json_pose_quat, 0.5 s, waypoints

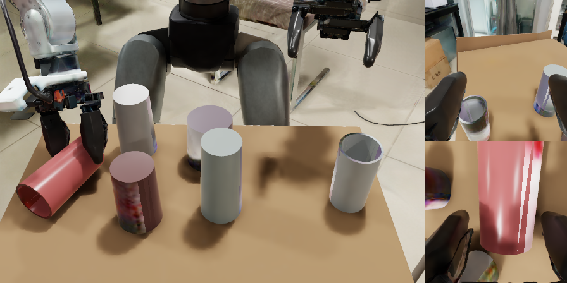R 340 -207 -43, 48 8 -88, -47 -81 -34, 62. L 356 112 112, 93 -34 -14, -35 -93 -5, 75. Camera 806 -57 374, -75 5 -66, 8 100 -1
{"right": {"position": [0.340, -0.207, -0.043], "rotation": [0.113, -0.926, 0.283, -0.222], "gripper": 0.062}, "left": {"position": [0.356, 0.112, 0.112], "rotation": [0.100, 0.740, -0.151, 0.648], "gripper": 0.075}}

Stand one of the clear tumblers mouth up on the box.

{"right": {"position": [0.340, -0.207, -0.041], "rotation": [0.116, -0.925, 0.284, -0.225], "gripper": 0.010}}
